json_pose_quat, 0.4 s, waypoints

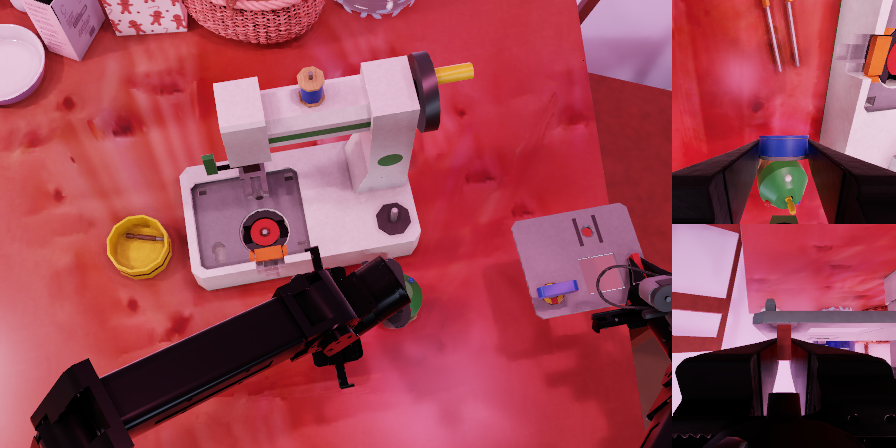R 287 -417 170, 85 14 -51, -16 99 0, 8. L 259 -42 90, 31 -1 -95, 93 19 30, 39. Camera -13 -43 1106, 36 -1 -93, -3 -100 0
{"right": {"position": [0.287, -0.417, 0.170], "rotation": [0.495, -0.070, 0.865, 0.038], "gripper": 0.008}, "left": {"position": [0.259, -0.042, 0.090], "rotation": [0.124, 0.630, 0.761, 0.096], "gripper": 0.039}}

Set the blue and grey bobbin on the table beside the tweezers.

{"right": {"gripper": 0.000}, "left": {"position": [0.205, 0.002, 0.060], "rotation": [-0.067, 0.758, 0.623, 0.182], "gripper": 0.029}}
